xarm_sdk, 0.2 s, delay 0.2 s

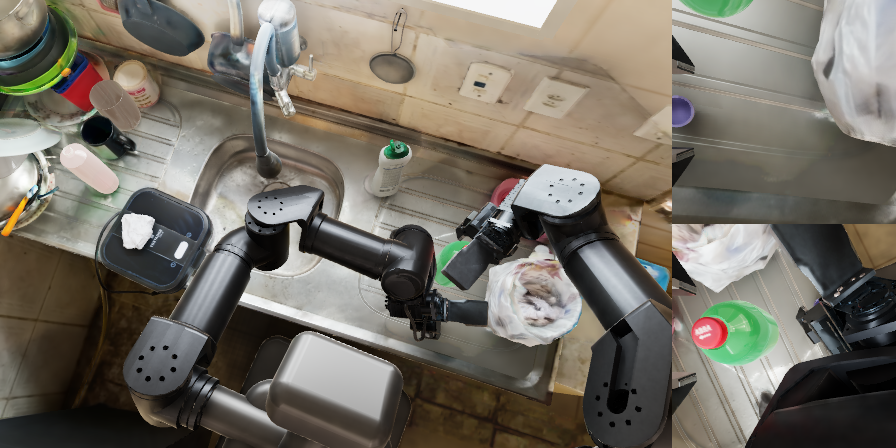R 418 -154 275, -1 2 -100, 36 93 2, 53. L 293 -157 53, 9 -34 -94, -97 -26 0, 51. Camera 124 5 1201, 24 10 -96, 38 -93 -1
right.set_servo_cartesian([417.8, -154.1, 275.5, 179.1, -1.1, 159.2])
right.set_gripper_position(421)
left.set_servo_cartesian([292.9, -157.2, 52.6, 179.8, -20.7, -75.1])
left.set_gripper_position(409)

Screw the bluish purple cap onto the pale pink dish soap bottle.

right.set_servo_cartesian([418.0, -154.1, 275.6, 179.2, -1.1, 159.2])
right.set_gripper_position(425)
left.set_servo_cartesian([292.4, -155.8, 44.8, 180.5, -20.4, -75.5])
left.set_gripper_position(405)
